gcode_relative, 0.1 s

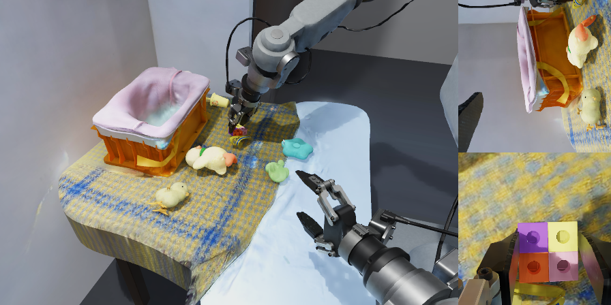R 500 -190 34, 29 -18 -94, -50 -87 1, 43. L 289 169 190, 69 -70 -16, -16 7 -99, 88. Camera 291 561 601, 22 -73 -65, -96 -29 0

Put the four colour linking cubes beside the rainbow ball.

T1 G91 G1 X-0.1 Y0.0 Z13.3 A0.0 B0.0 C0.0 S0.0
T2 G91 G1 X0.0 Y0.0 Z0.0 A0.0 B0.0 C0.0 S88.7
